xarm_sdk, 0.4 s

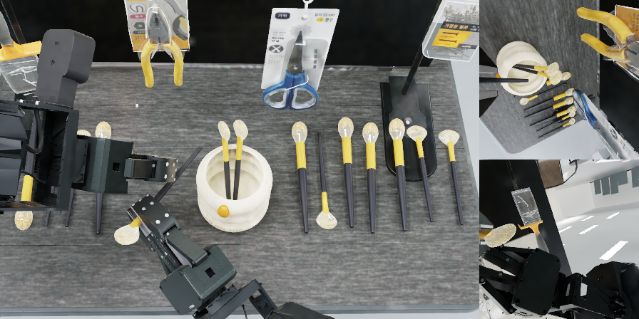R 437 128 198, 71 64 29, -3 -38 92, 8. L 485 117 219, 34 -60 -72, -35 -80 49, 19. Camera 153 29 875, 47 -1 -88, 3 -100 3
right.set_servo_cartesian([437.2, 127.6, 198.5, 72.8, -14.8, 136.6])
right.set_gripper_position(61)
left.set_servo_cartesian([484.9, 117.3, 218.9, 145.7, -28.9, -5.6])
left.set_gripper_position(149)

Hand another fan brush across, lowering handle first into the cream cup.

right.set_servo_cartesian([438.3, 90.5, 219.5, 78.1, -34.8, 130.2])
right.set_gripper_position(0)
left.set_servo_cartesian([503.7, 154.1, 230.2, 150.4, -31.3, -3.9])
left.set_gripper_position(162)
